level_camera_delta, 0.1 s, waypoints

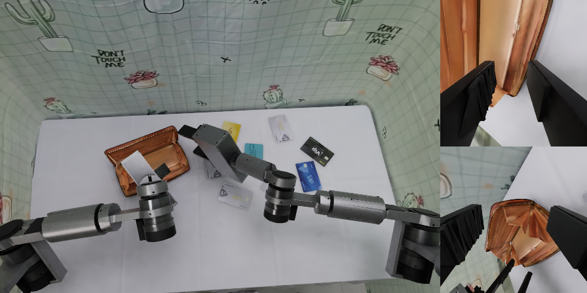R -73 732 325, -66 54 52, 43 84 -33, 69. L -188 764 229, -26 91 32, 58 41 -71, 34. Camera 832, 0 92 39, 100 0 0

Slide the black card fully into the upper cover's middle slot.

R500501500500501500501 L500494500502501499499
